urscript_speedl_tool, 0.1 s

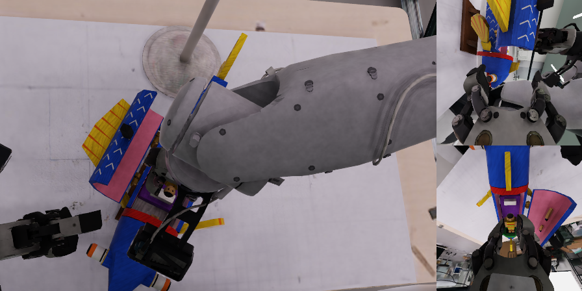R 124 667 145, 0 100 2, -91 0 41, 25. L 13 678 87, 93 24 27, 24 -97 3, 89. Camera 852, 26 92 28, 96 -27 0

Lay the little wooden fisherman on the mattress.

speedl(in_tool([-0.007, -0.002, 0.020, 0.00, -0.03, -0.02]), a=5) # right
rq_move(255) # right
speedl(in_tool([0.000, 0.000, 0.000, 0.00, 0.00, 0.00]), a=5) # left
rq_move(65) # left
